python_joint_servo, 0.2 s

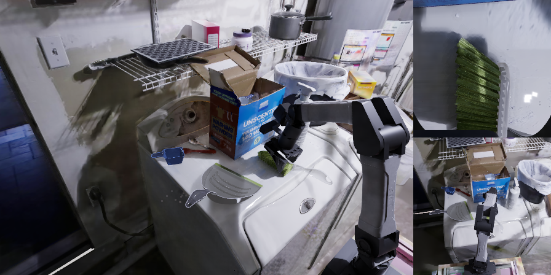R joints -17 113 86 -52 -3 -17, 359 -116 12, 21 0 -98, 0 -100 0, 57. Camera 17 535 610, 65 -50 -57, -61 -79 1
arm.servo_j([-0.305, 1.973, 1.508, -0.902, -0.060, -0.300])
arm.gripper.move(0.057)

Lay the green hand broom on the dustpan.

arm.servo_j([-0.307, 1.878, 1.520, -1.007, -0.069, -0.309])
arm.gripper.move(0.016)
